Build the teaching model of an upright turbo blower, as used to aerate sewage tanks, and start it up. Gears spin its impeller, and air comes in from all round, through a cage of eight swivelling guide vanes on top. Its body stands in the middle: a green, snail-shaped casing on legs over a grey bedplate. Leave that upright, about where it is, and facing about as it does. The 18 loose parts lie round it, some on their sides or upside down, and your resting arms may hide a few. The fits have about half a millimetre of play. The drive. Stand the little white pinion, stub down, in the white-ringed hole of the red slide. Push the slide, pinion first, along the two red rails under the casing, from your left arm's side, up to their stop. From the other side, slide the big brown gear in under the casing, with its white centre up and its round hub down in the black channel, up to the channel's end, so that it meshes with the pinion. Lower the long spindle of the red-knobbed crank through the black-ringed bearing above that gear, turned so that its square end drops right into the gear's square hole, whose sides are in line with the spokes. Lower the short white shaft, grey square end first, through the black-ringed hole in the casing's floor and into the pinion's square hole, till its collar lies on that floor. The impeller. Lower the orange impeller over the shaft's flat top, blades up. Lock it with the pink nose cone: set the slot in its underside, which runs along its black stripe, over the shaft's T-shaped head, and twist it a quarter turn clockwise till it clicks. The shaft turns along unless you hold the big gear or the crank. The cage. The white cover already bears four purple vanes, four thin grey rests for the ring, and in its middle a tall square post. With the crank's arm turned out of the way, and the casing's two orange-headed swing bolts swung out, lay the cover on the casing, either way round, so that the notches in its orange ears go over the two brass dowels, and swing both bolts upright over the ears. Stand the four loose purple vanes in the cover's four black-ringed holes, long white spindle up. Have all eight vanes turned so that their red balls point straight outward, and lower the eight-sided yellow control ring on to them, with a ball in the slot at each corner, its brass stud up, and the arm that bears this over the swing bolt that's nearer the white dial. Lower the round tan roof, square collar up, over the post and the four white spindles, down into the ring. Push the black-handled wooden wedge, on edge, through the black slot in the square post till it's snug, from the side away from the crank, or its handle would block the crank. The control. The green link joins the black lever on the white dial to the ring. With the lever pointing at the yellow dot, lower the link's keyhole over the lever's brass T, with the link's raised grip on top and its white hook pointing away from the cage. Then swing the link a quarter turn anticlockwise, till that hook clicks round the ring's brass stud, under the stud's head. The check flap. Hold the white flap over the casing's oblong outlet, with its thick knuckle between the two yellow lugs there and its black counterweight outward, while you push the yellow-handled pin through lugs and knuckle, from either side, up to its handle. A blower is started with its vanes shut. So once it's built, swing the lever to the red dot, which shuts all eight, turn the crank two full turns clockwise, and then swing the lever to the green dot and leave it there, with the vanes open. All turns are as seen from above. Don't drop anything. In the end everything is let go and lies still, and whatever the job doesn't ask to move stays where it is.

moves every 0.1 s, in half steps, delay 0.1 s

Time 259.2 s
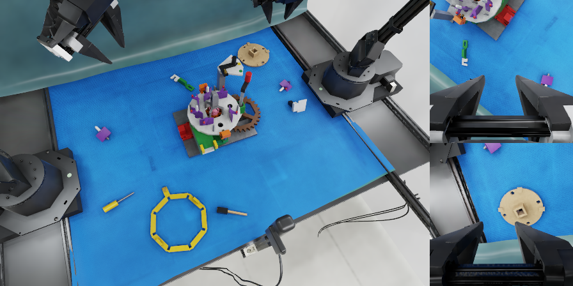C563 R548613404521598501404521481040 L454587340533594507451524416037

R501548502470478475505 L439496490527464486500
R500548500466478476500 L440502492527464486500
R504548499465480477500 L442522493525466485500
R505546496463480479500 L444538493524468483500
